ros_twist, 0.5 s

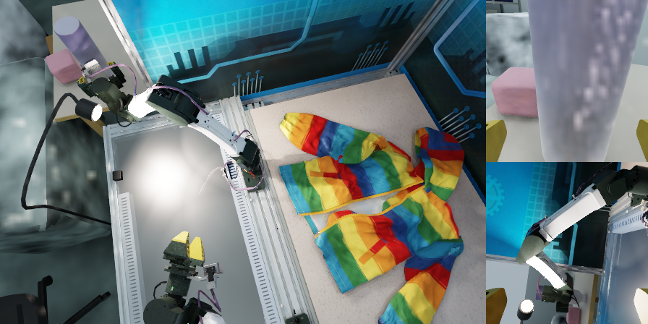R -236 78 199, 47 88 -2, 14 -10 -98, 92. L -460 752 147, -33 94 -3, 94 33 4, 93. Camera -119 -15 922, 10 35 -93, 96 -27 0

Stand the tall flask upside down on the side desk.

right_twist: {linear: {x: 0.000, y: 0.000, z: 0.000}, angular: {x: 0.00, y: 0.00, z: 0.00}}
right_gripper: {position: 0.093}
left_twist: {linear: {x: 0.016, y: -0.036, z: 0.001}, angular: {x: 0.01, y: 0.00, z: -0.01}}
left_gripper: {position: 0.093}
